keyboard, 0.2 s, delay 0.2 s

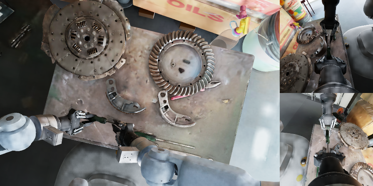R -103 877 -59, -50 79 35, 24 -26 93, 17. L -181 879 -40, 54 83 9, -24 26 -94, 23. Camera 995, -1 100 6, 100 1 0

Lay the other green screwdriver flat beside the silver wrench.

R> x17 L> z23
